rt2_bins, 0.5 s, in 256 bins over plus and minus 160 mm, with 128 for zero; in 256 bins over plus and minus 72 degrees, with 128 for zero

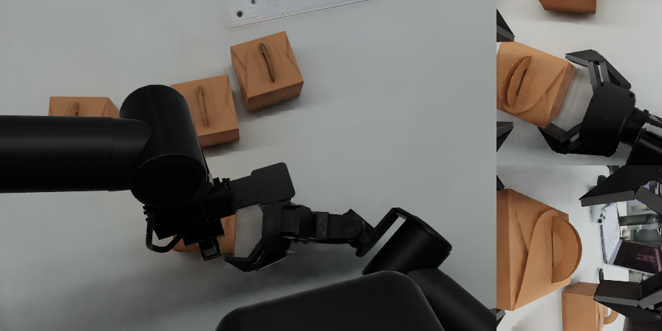R 235 62 45, 25 92 -31, 97 -26 1, 102. L 242 89 134, 1 0 -100, -100 -10 -1, 79. Camera 148 39 1050, 17 -4 -98, -20 -98 0

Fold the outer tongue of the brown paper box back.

0 130 135 127 128 128 128 43 127 128 128 128 129 169 69
